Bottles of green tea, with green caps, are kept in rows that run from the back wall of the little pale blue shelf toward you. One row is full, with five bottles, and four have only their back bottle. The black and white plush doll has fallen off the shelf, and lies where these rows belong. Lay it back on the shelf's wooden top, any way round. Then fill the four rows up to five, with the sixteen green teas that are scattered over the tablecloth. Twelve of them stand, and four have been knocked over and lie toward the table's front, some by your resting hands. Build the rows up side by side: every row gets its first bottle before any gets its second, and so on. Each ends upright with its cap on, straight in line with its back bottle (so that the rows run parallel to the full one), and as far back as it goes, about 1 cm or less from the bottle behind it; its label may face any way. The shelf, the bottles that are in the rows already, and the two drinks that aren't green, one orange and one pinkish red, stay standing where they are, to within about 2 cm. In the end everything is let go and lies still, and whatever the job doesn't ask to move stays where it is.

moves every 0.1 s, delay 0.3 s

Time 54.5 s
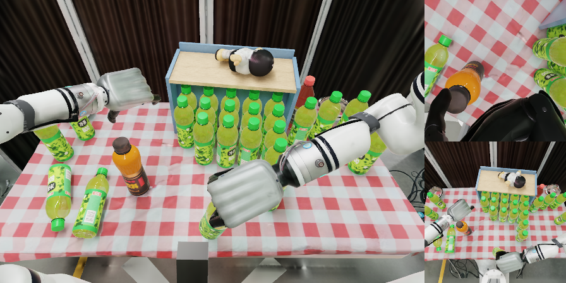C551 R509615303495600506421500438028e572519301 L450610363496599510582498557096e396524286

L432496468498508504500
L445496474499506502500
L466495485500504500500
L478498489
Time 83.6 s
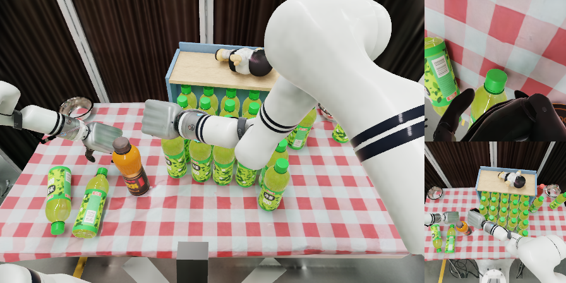C551 R474625360504598522402500518029e532533307 L418660361470589466589539524046e408556307

R500502501 L499502498500498500500
R501504502 L498504495500496500500
R503507503 L496511491500497500500
R503509504499500500490 L494517489
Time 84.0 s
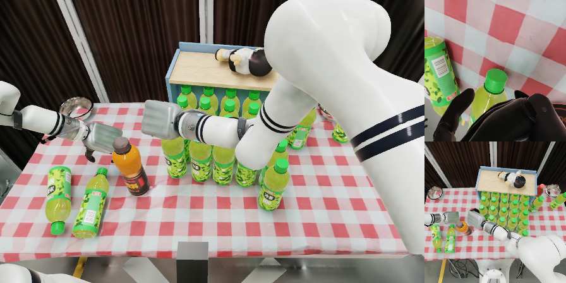C551 R474625360504598522402500517029e532533307 L418660360470589466589540524046e408556307

R502508502 L496520490499501499500
R502507501 L498518495499503499500
R501504500500500499528 L500514497
R500501500500500499528 L501512496
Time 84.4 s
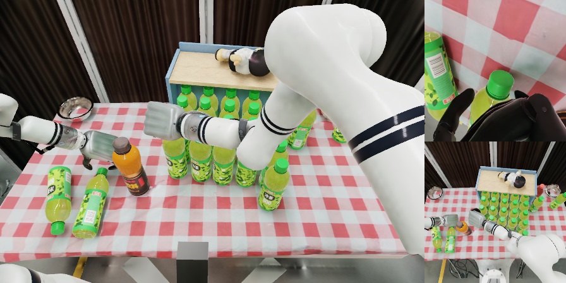C551 R474627361503598521402499517029e533535308 L416665357470589465588540526046e406557306

R501492501500500500517 L501506499500500499460
R504488500499500499506 L501502499500500500460
R516478505499502499500 L502500500500500500476
R529471509499505499500 L502500500500500499475
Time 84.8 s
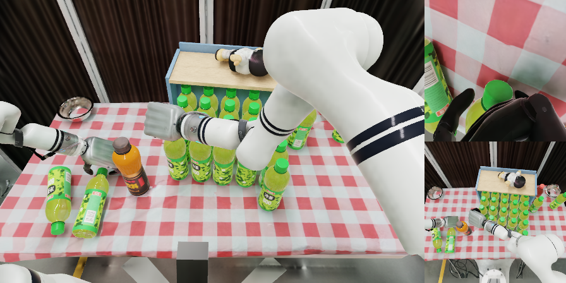C551 R474627362503598522401499517043e533535308 L415670356469589465588540524038e407564305

R547475514499509498500 L502495500502499498475
R558483514499510498500 L502490500503499496490
R566493512498511498500 L500477498506498492490
R566497511499512499500 L499467496510497489490
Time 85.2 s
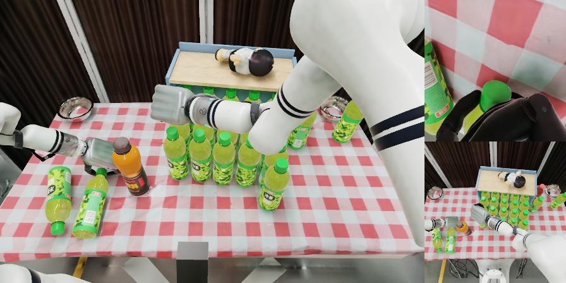C551 R482616365503597522402498522045e539527306 L415670355469589466589540524030e406564304

R566500510499513499500 L496459491512496486490
R566501509499513499500 L494455486513496485490
R566500508498513499500 L494454482513496485490
R566500507498514499500 L494455480513497486490
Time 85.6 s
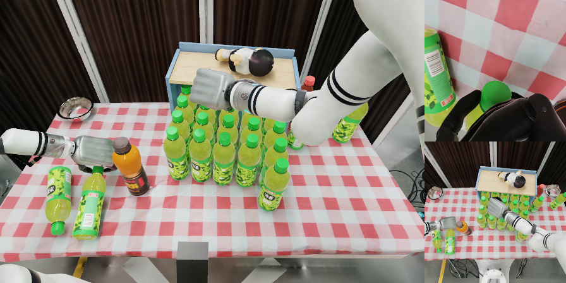C551 R507611371507597521407499537045e551520305 L415661353480595475592527528030e398557298

R566500508499514499500 L495455480513498487490
R565500507499515499500 L497455480514499488490
R566499508499515499500 L499454483514501491490
R565498509498514500500e524498492 L500453485514501494490
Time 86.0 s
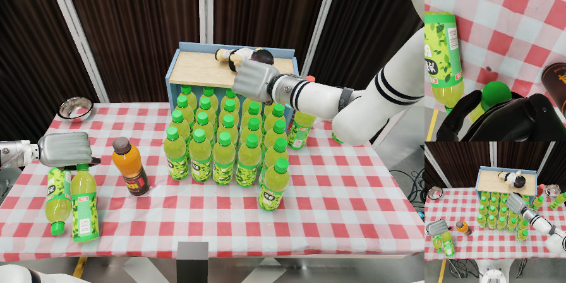C551 R533610376511597519416499554045e561518303 L413644344499600493594503534030e388550284

R566502510498514499500 L501454491509494498490
R565504512499514499500 L502456496502486499490
R564510513499514499500 L499467501500487500490
R564513516498513499500 L496478503501491501490
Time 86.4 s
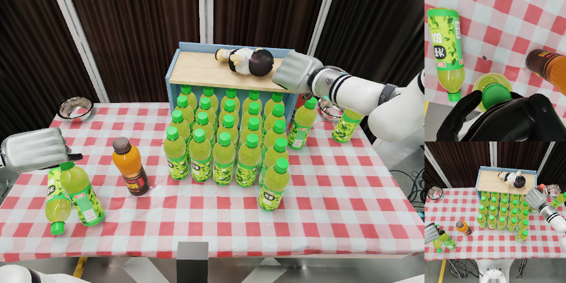C551 R559608381514597517428499570045e570518301 L412627336509599511594488533029e384543272

R561520517498512499500 L498489503501496501490
R560523518498512498500 L500493504
R555527516497511499500 L501496503
R550526516498509499500 L502495503
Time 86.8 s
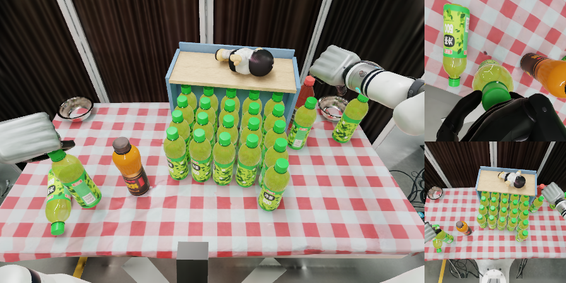C551 R584609389517597515443498582045e577523302 L412616335506599512588489546029e385530266

R534522510498506499500 L502495503
R521517505498504499500 L502496503
R509510501 L502496503
R504507497 L501498502
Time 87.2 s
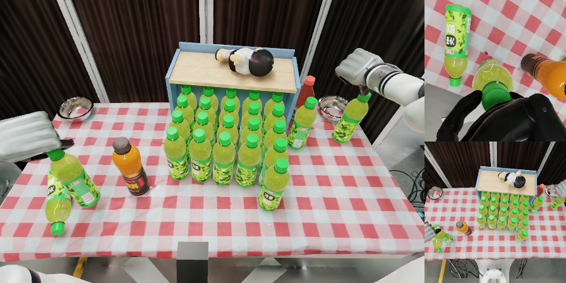C551 R606617397520597512454498589045e581535305 L412616335506599512588489546029e385529266

R501506497
R501506497
R501506497
R501506496
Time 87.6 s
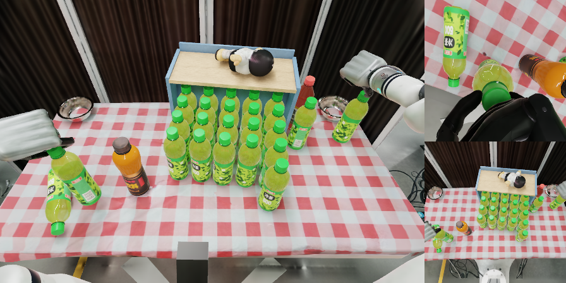C551 R609619398521597511456499590045e582539306 L412615336507599513588488546029e385529266

R500504497
R500503498
hold
hold
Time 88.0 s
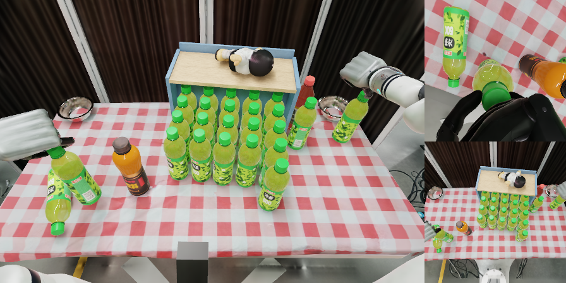C551 R609620398521597510457500590046e582539306 L412615336507599513588488546029e385529266

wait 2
R505501502 L506497498500501500490
R510502505 L512494495501502500490
R517506508 L528494487501506500490
R521510509 L540495480500509501490
R517515506500501499500 L551497476500512501490
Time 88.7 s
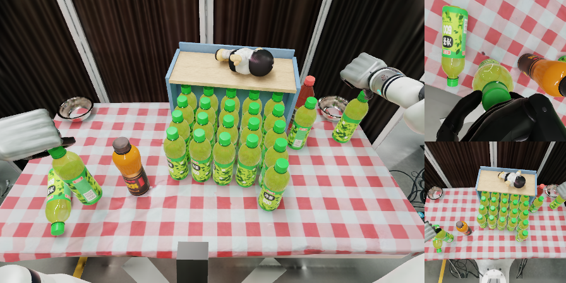C551 R611621398520598510457500590046e583541306 L414614335507599513588488545029e386528266

R511516503 L554498477501513501490
R504514502 L558501482501515501490
R502510501 L559503487502516501490
R500505501500499500460 L560506496502517501490
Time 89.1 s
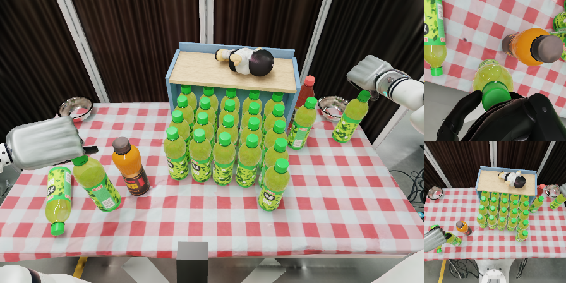C551 R617625401520597510458500591046e585549306 L432612328508599514594487532029e387525266

R500501501500500500460 L562508501502517501490
R500499501500500499477 L563508504502517501490
R500498501500500499477 L563508504502518501490
R500494501500500500477 L563508506502518501490
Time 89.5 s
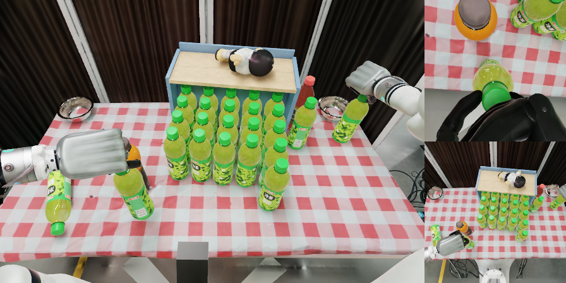C551 R618629401520598509458500591028e586553306 L456614325510598515599488510029e388527273

R500490500 L563508507502517501490
R500482501 L563508507502516500490
R500473504 L563508507503516500490
R500473505 L562509507503515501490
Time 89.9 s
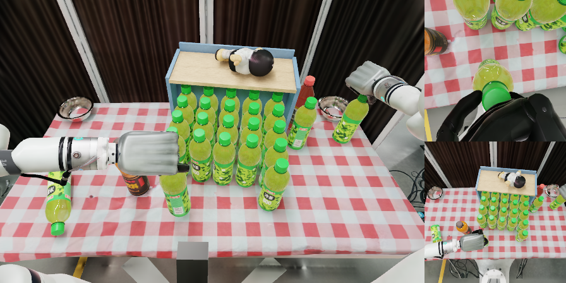C551 R618629401520598508458501591028e586552306 L482617328512598514598490486029e393536289

R501478504 L562509507502514501490
R501487503 L553509506502511501490
R500491504 L545508504502508501490
R500494503 L531508503501504500490
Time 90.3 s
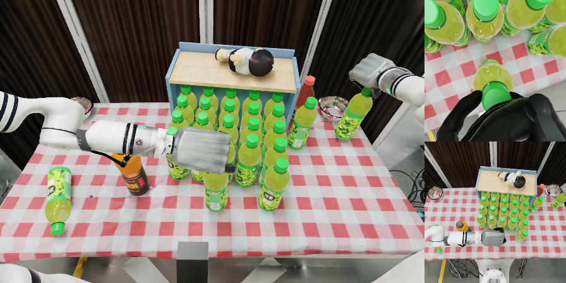C551 R618622401520598508458501591029e585547306 L507621332515598514594490467029e408544306

R500494503 L520507503
R500493503 L509504502
R500493504 L503501500
R500495503
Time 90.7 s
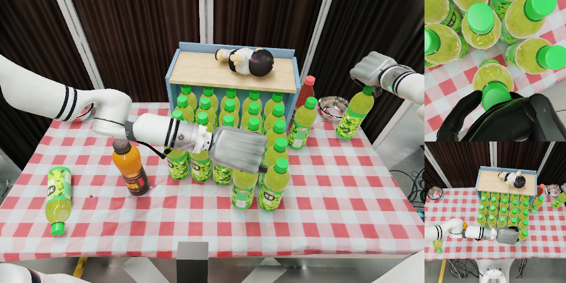C551 R618621400520598508458501591029e585545305 L523623335516598514590491458029e422548315

R500497502
R500498501
hold
hold
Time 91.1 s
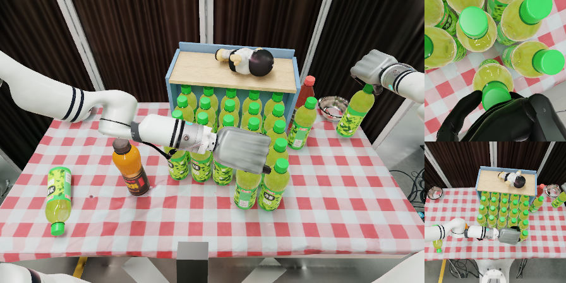C551 R618620401520598509458500591029e585545305 L525624335516598514590491458029e424549315

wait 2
R496494497500498500490 L501501503
R492488494500496500490 L502502506
R482475486500491500490 L504505508499500501490
R474466479500488500490 L504508508
R467459475501485500490 L503508506
R463457473501483500490 L502508503
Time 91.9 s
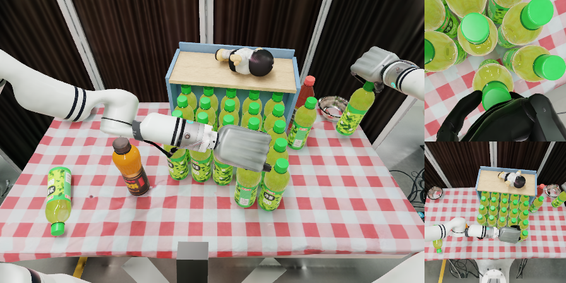C551 R616616399520598510454500589029e585540304 L525625337516598514591491459029e425550316

R461459471500481500490 L501505500500501501528
R460460471500481500490 L500502500500501501528
R457464472500480500490 L497494499500500500518
R454466472500480500490 L491490500500499501506
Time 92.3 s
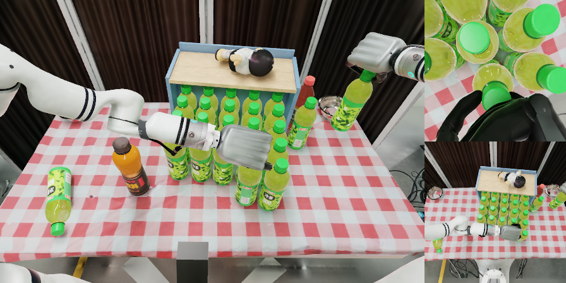C551 R602600389517597515435500576029e585523297 L526627339515598514591492458029e428551316

R452470471500480500490 L473485497500497502500
R451473470500480500490 L456484494500494503500
R451475469500480500490 L442493492500491504500
R451476468500480500490 L436502491500490505500
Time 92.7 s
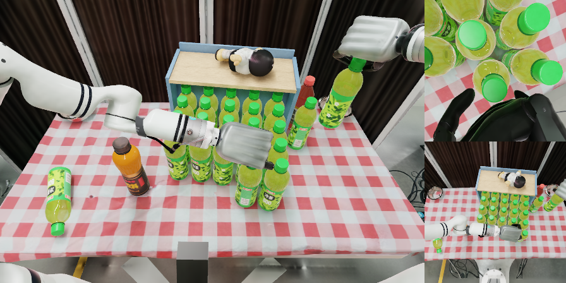C551 R584585377512597519416500554028e583512288 L525623337516598514590491458045e425548315

R450478468500482500490 L434514490499488505500
R448481468500483501490e499486476 L435522489499487505500
R446484469500485501490e500488476 L435528487498487505500
R445487471500487500490 L437530487498487505500
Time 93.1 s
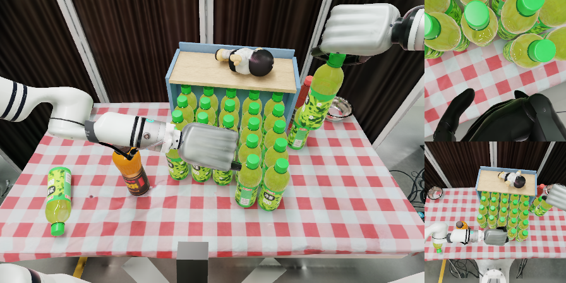C551 R564574364507597522404501529028e581504281 L504619333512598516594494467045e408540306

R442494473500489500490 L438529485498487505500
R440499476500491500490 L438528484498486505500
R439507479500493500490 L438527483498486504500
R439512482500495500490 L438526482498486504500
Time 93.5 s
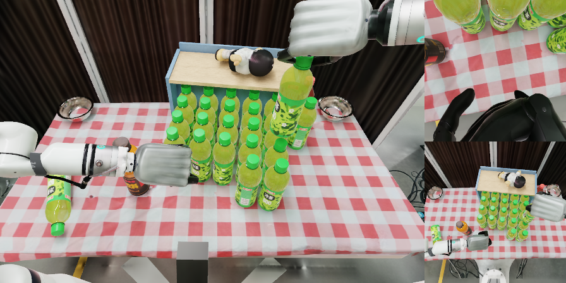C551 R542568352502597522400500509028e580499272 L479628328504598518599499484045e394542292

R442523484 L437526483498487505500
R443530486 L438526482498487505500
R453543487497501500490 L439525481498488504500
R460552487497502500490 L441526480498488503500
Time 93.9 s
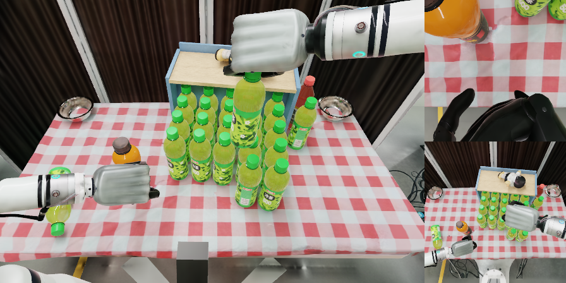C551 R517571344500597524400500500028e576497271 L455638322496598517600504503045e385544278

R479563488495504500490 L442528481498489504500
R492567488495504501490e485538554 L444530482498490503500
R506567491496505501490e494548552 L449530484498491502500
R513564491496505502490 L454530485498492502500
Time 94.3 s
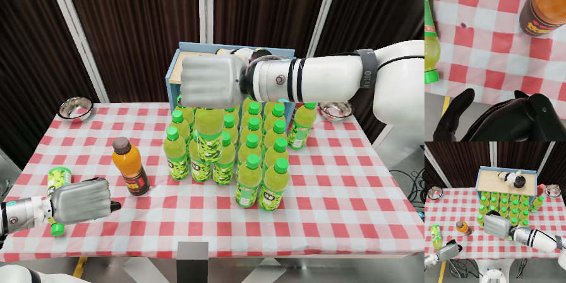C551 R499587342501596526400501501028e567502284 L430647317487598515598509520045e382547267

R515554492496503502490 L469523488499495502500
R516545494497502501490 L482516491499497501500
R511530497 L493509494
R507521496 L497506494
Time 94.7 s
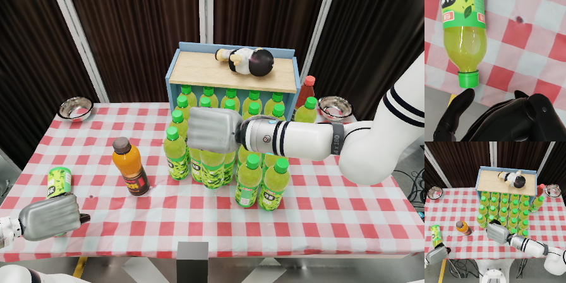C551 R503613340503597524400501507028e564519303 L409658313482597513594513532045e381556261

R501509497 L499504495
R498503497 L499504495
R497500497 L499504495
R497500496 L499504495
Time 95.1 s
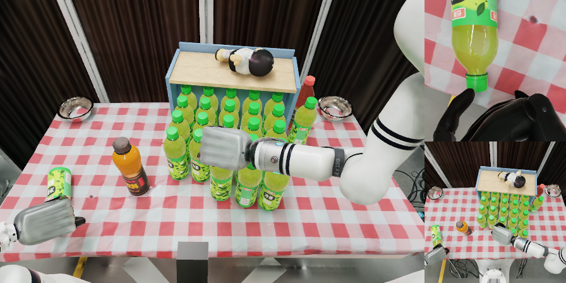C551 R508625340503597523400501509028e566531309 L407660312482597513593513534045e381559260

R497500496 L499503496
R497500496 L499502498
R497500497
R498500498
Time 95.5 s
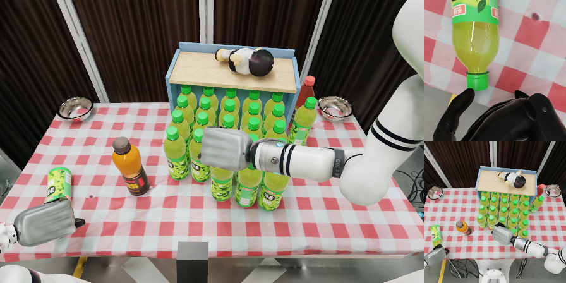C551 R508625340503597523400501509028e566532309 L406661311482598512593513534046e381559260

R499499499
hold
hold
hold
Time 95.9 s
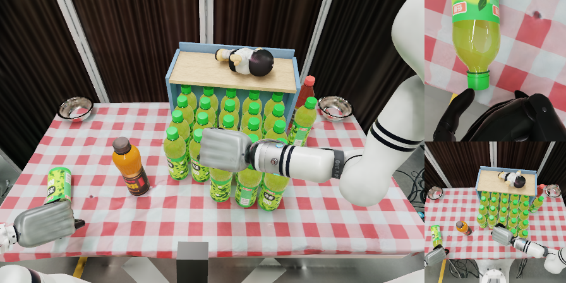C551 R508625339502597522400501508028e566532309 L406661311481598512593514534046e381559260

hold
R501502500 L496502499
R501504501 L491503498
R502507502499500500490 L487509498
R503510502 L484514498
R503510501 L489516499
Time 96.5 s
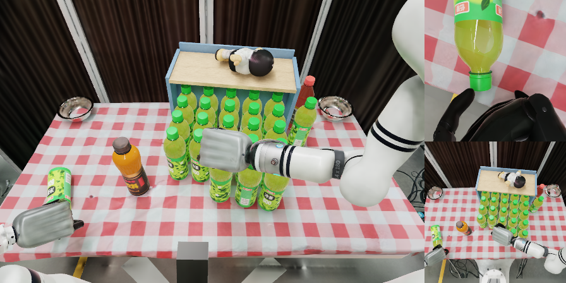C551 R508625339502597522400500508028e567532309 L405662311481598512593514534046e382560260

R502508500 L495514502
R501504500499500500529 L499511503
R501502500499500500529 L500508503
R501494501500500499518 L501504502500500500460
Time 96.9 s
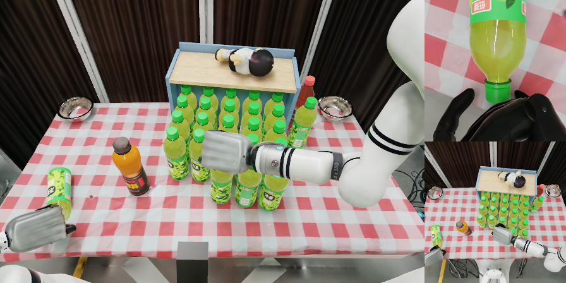C551 R508628340502598521400500509028e567535310 L398667310481597511593514534046e383567260

R503489501499500499505 L502501501500500500460
R513478510497506501500 L501499501500500500476
R523471518496511502500 L500499501500500500476
R534473526495517503500 L500494501501500499476
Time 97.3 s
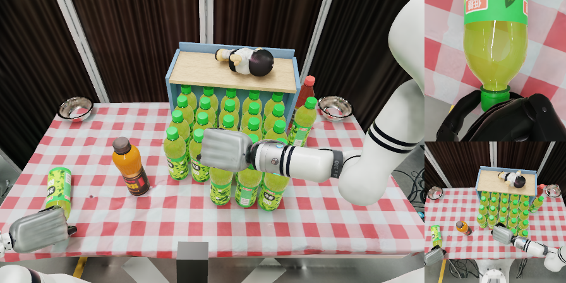C551 R508626340500598521400499508045e567533309 L398671311481598511593514534029e384572261

R541479527493520504500 L500489501
R544486526492521505500 L499477504501501498490
R544490524492521505500 L497467508502502497490
R545495522492522505500 L494459515503502496490
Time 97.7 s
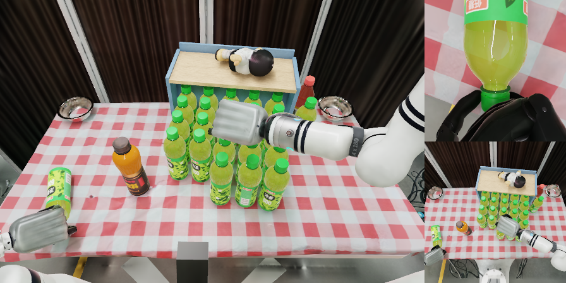C551 R517614348497599515404493526045e571522303 L398670311481598511593514534030e384570261

R544496521492522505500 L494455519503502496490
R543498520492521505500 L493453524504501496490
R543498520492521505500 L492453526504500496490
R543500519492522506500 L492453526504500496490
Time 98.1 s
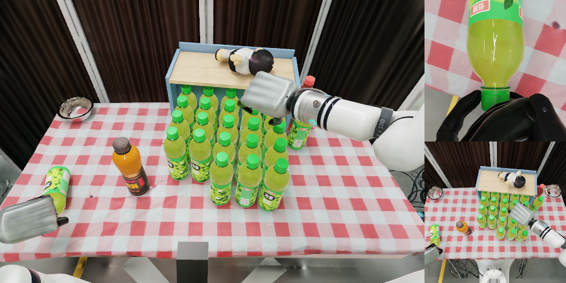C551 R533608358490599506417488555045e576516297 L397657313486598511594509532030e382562262

R542501519492522506500 L493452526504499496490
R541503521491521506500 L493451524503498498490
R541504522491521506500 L494451522503498499490
R541507525492521506500 L496453517503499499490
